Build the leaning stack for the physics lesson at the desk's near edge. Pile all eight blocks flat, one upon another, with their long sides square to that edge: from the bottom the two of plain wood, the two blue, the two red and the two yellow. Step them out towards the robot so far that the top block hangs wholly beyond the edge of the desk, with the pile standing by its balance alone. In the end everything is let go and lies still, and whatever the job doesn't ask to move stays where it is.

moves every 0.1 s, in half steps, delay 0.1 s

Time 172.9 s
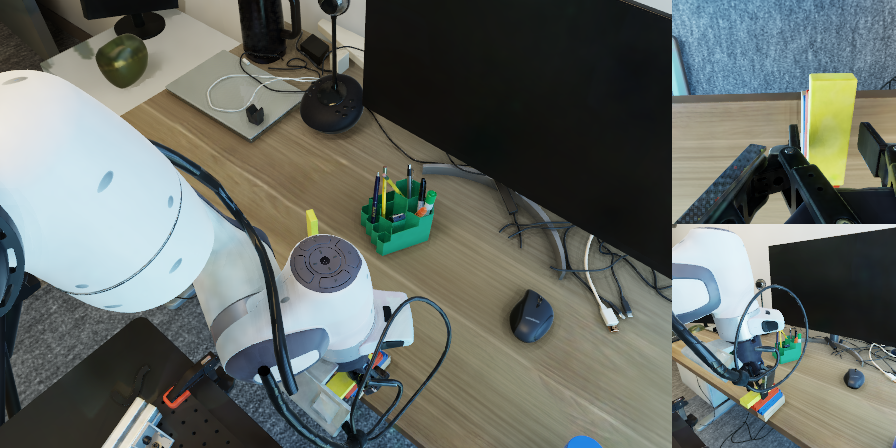C551 R505699337509599511424500565048e439549290

hold
hold
hold
hold
hold
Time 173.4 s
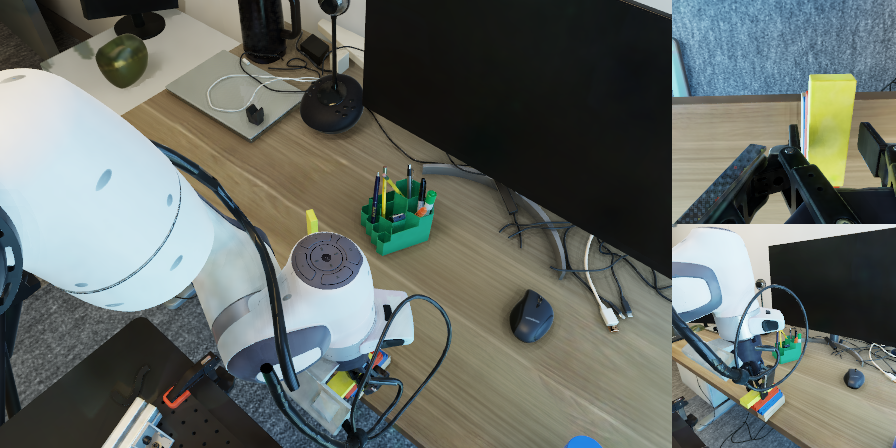C551 R505699337508599510424500565048e439549290

hold
hold
R500502500500498500507
R500502500500498500507
R500502500500498500505
hold
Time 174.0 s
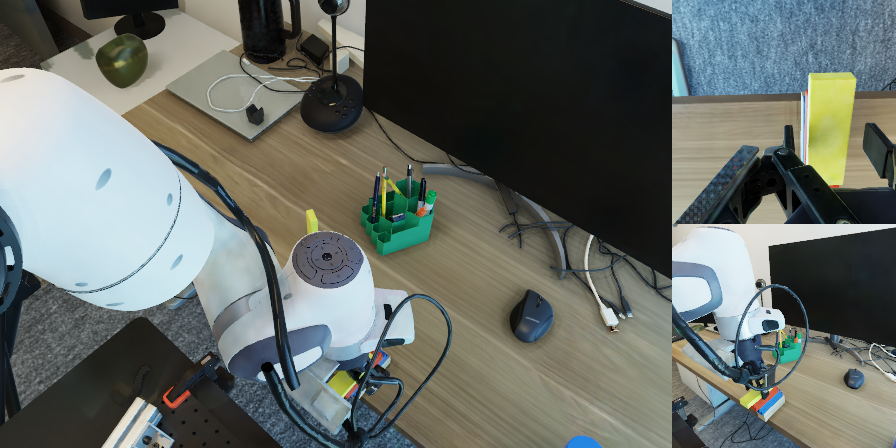C551 R505699337508599510424500565055e439549290

hold
hold
hold
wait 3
R500488500502500501506
R502476501502502501506
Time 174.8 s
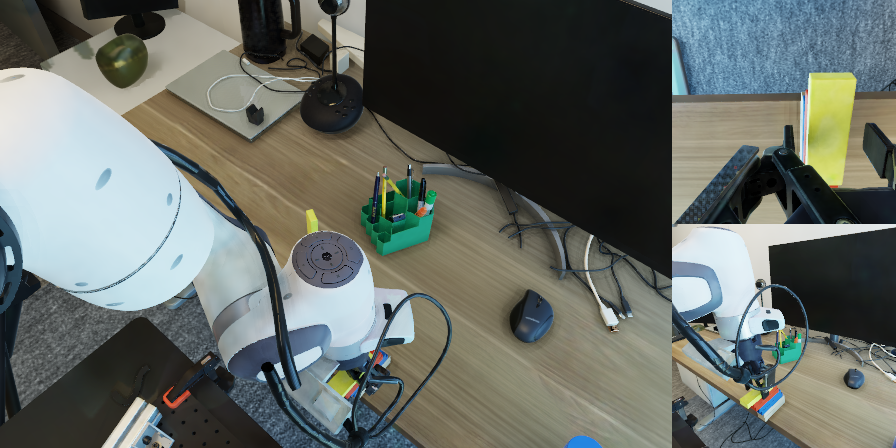C551 R505699338508599510424500565059e438548290

R498454514
R493434527503506499500
R482430566506514496500
R467434599508522494500
R455452629509528492500
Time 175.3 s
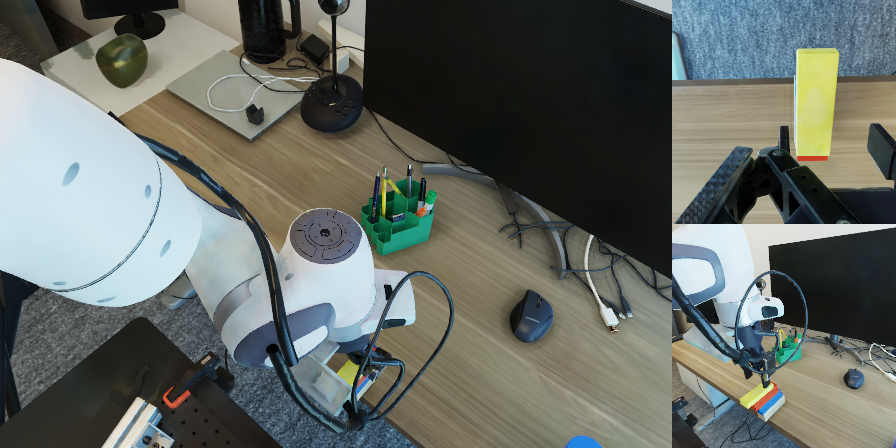C551 R504691345510599511426500567061e436547288

R452466646509532492500
R456482654509536490500
R463494656508540488500
R469508656507542485500
R473518659507542485500
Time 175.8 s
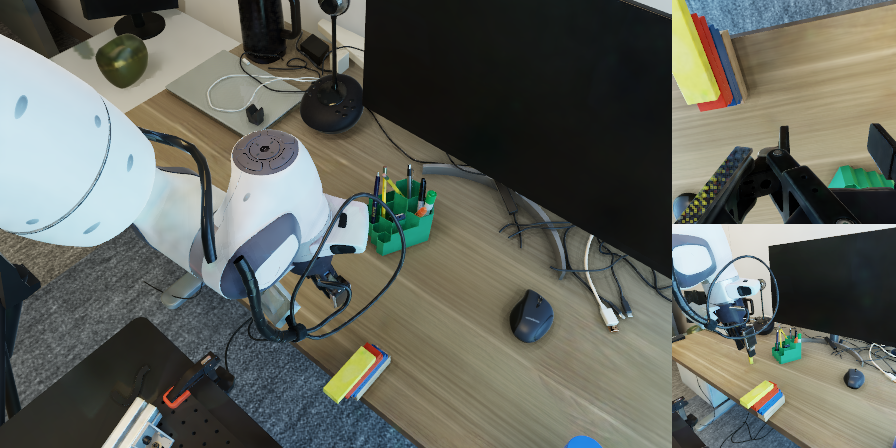C551 R493685372518597515440499580061e429548295

R476526663506540483500
R477530665506540483500
R481536660504536482500
R483540654503534484500
R489546635501528485500
